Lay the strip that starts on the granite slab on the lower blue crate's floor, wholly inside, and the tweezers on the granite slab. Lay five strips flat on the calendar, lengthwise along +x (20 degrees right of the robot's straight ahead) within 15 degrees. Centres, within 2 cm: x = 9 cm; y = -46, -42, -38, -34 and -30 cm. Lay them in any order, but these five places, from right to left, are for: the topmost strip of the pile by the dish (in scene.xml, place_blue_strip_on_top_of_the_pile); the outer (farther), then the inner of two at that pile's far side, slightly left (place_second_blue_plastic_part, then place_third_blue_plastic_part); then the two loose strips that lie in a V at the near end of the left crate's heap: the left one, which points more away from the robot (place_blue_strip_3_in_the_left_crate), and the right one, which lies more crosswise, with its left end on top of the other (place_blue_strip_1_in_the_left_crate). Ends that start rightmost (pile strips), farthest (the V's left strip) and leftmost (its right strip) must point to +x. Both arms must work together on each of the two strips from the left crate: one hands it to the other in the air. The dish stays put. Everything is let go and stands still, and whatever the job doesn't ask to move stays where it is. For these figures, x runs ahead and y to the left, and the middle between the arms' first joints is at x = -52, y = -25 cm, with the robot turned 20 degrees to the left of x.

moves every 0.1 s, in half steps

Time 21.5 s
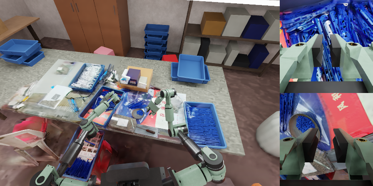C549 R510773424473595515564529429023e553752368 L393785465453580536553494585010e397720366

hold
L509490495500508500490
R501500501 L515478492499514501490
L529460485498530504490
R503500503 L547442477498544507490
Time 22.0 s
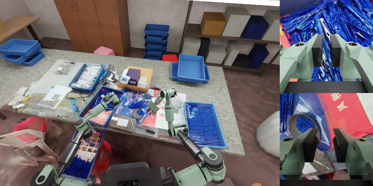C549 R510773424473595515564529429023e553752368 L399778462458580543568496574010e387722367

R503500503 L558448469498554510490
R504500504 L571458466499562511490
R505500503 L580478460498564510490
R505500503 L584494459498564510490
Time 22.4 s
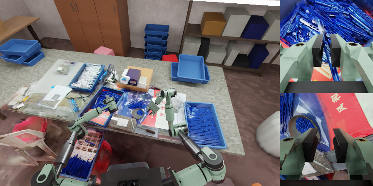C549 R511773424473595515564529429023e554752368 L415770455476578558594504534010e373724366

R504500504 L587500459498562510490
R504500504501502501500 L586502458498564510490
R504500504 L586502458498564510490
R504500504 L589502458498562510490
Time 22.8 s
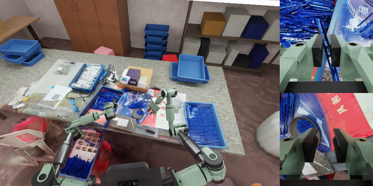C549 R512773425473595516563530428023e554752368 L435771446500578562598512485010e367726365

R505500503 L592504455497556508490
R505500503 L595504453497552508490e514508501
R504500504500500500505 L600506450498548507490e528510502
R504500504500500500505 L605508446498542504490
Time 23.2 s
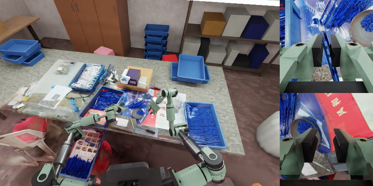C549 R512772426473595516563530428024e555752368 L453771437516580558586517452010e369727365

R505500503 L605508443498540507490
R504500504 L605508443498540507490
R503500503 L605506443498542507490
R503500503 L604508445498540507490
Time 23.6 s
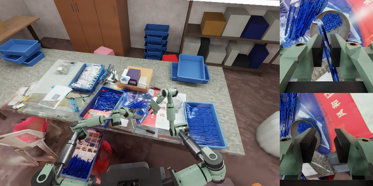C549 R513773426473595516563530428027e555752369 L479774423531582548562521424010e380725366

L603506453498536504490
L598506460498534504490e565498498
L587510484498524504491e567496497
L581512503499516501490
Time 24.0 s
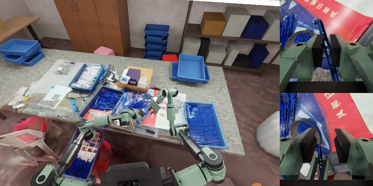C549 R513773426473595516563530428027e556752369 L499776417538584539543521412010e394723366

L563508519500510500491
L548508530
L531504523
L520502514
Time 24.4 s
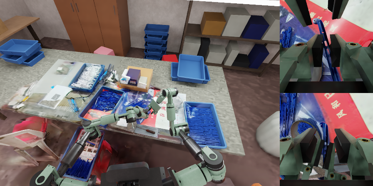C549 R513773427473595516563530428027e556752369 L507778423539584538541521411010e403721365

L511502506
hold
hold
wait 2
R498508504499502501500
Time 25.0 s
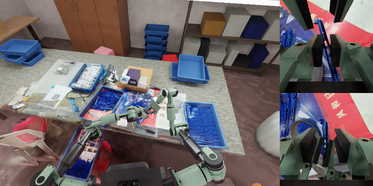C549 R513773427472595516563530428027e556752369 L508778423538584538541521411010e404721364

R497516508
R495526510499504501500
R494532511
R494526508
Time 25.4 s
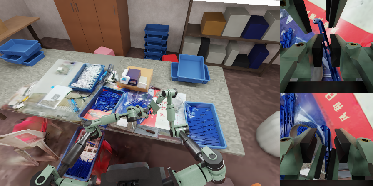C549 R513777429472595516561530427027e556754368 L508778423538584538541521411010e404721364

R496518504
R499508501499502499474
R500502500499502499473
R500500500500500500485
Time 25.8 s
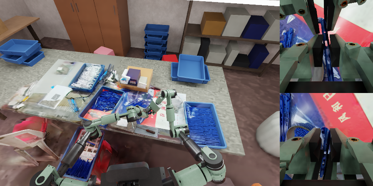C549 R513780429473595515561529426012e556755367 L508778424538584538541522411009e404721364

R500500500500500500489
R500500500500500500489
R499500501500500500489
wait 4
L500500500500500500514
L500500500500500500511
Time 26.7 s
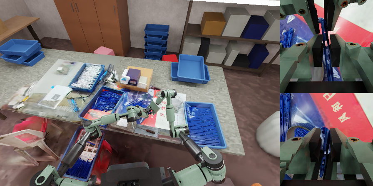C549 R513780430473595515561529426012e556754367 L508778424538584538541521412014e404721364

L500500500500500500510
hold
hold
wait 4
L496496496
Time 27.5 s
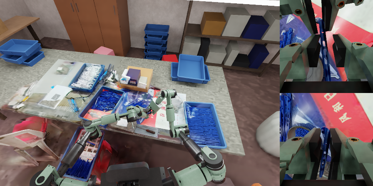C549 R512780430473595515561529426012e556754367 L508778423538584538541521411019e404721365

L495490491
L475484493500492500506
L456480493499486499505
R511502503 L426482502502476496508
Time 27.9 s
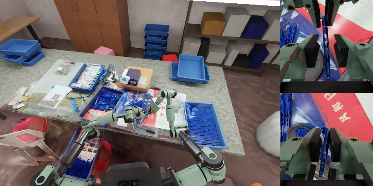C549 R512780430473595515561529426012e557755367 L502774421537583541549521415023e398720366

R521506505 L400484512502466496506
R538514509500496500490 L381490518500460494508e423514504
R555518513499494499490 L373490523502454493506
R557522513496486493490 L370492523500454494509
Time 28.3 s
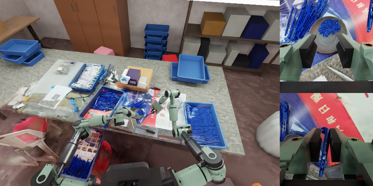C549 R521783432473595513565528429012e562755369 L476771425525582552574518435032e382724366

R553524511493474490490 L371494524500454494507
R542522511491466487490 L372496528502450493511
R535520509490462482490 L375496531502448493508
R531516507490460482490 L375498537500446492511
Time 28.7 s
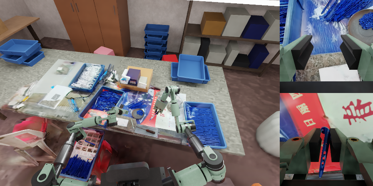C549 R529788434481598502582517445012e568750374 L452770430511580558592514464042e372727365

R531516507490458482490 L376500541500444492508e477524489
R528516507491462484490 L377502543500444492510e484522491
R522514507492468485490 L382504542500444492506
R515508505495480491490 L386506538499448493500
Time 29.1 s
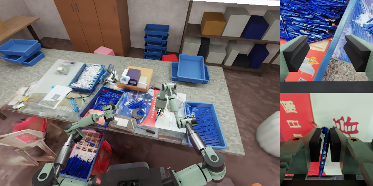C549 R535792435495599490596503473012e568741380 L423770440488580559599506512053e367731363

R511504503497488494490 L388510536500452494500
R506502500499494496490 L396520531500460494500
L402528526500468494500
L414528521500472497500
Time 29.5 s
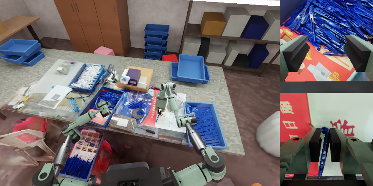C549 R536792435497599490597500476012e568740380 L400774447475581553591502540053e361732362

L427526517500478497500
L451518511500486497500
L471510507500492497500
L486504505
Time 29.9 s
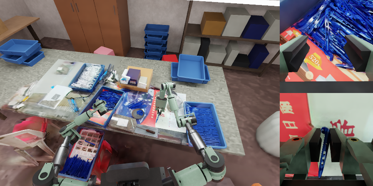C549 R536792435497599490597500476012e568740380 L391778449471581551587500549053e358733360

Re489502497 Le507506499
Re489502497
hold
hold
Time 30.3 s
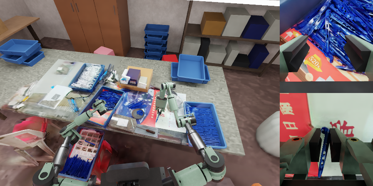C549 R536792435498599490597500476012e567740380 L390777450472581551587499549053e358734360

hold
hold
hold
hold
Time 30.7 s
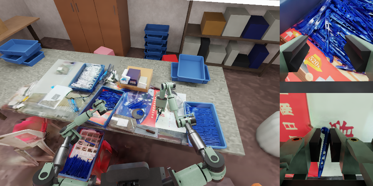C549 R536792435498599490597500476012e567740380 L390777450472581551587499549053e358734360

R499504501499490501490 L498502504500500500491
R497508503499482501490 L495504507499500501491
R496512501500480500490 L492508515500500503482
R494516500500478500490 L490512522501498501490
